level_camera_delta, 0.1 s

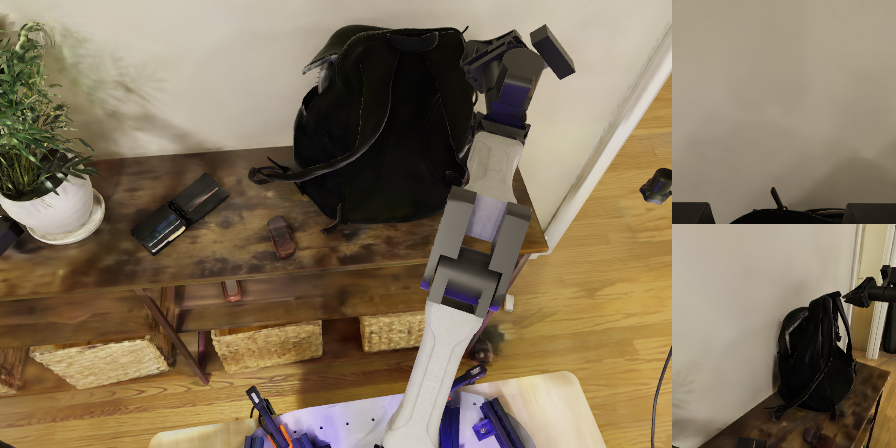R 245 614 761, 7 -1 100, 71 71 -4, 23. Camera 999, 1 84 54, 100 -1 0

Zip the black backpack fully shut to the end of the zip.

R504498520501499512511
